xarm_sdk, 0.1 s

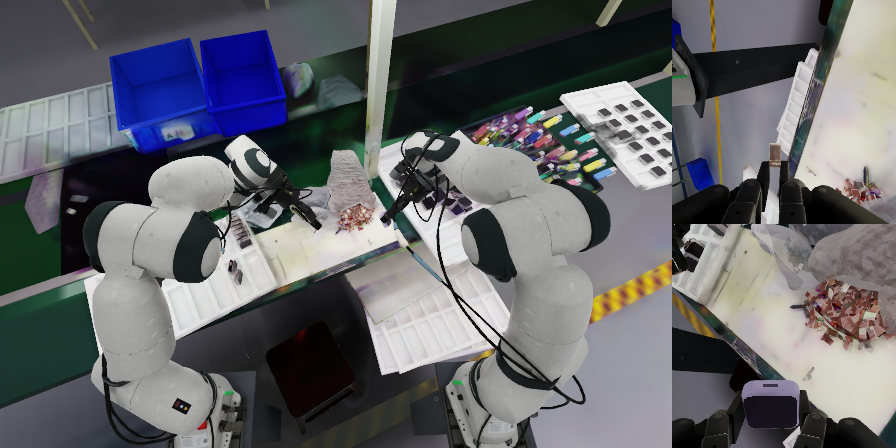R 511 -169 155, -19 59 -79, 73 -45 -51, 47. L 478 60 177, -39 -61 -69, 59 41 -70, 13. Camera -104 3 1147, 52 0 -86, -4 -100 -2
right.set_servo_cartesian([511.2, -169.3, 154.6, -146.8, -20.2, 45.6])
right.set_gripper_position(452)
left.set_servo_cartesian([478.1, 60.2, 176.5, -134.6, 11.5, 136.0])
left.set_gripper_position(122)

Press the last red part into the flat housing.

right.set_servo_cartesian([506.2, -136.2, 162.8, -144.4, -27.6, 46.5])
right.set_gripper_position(75)
left.set_servo_cartesian([469.3, 74.0, 188.7, -130.2, 15.0, 139.0])
left.set_gripper_position(0)
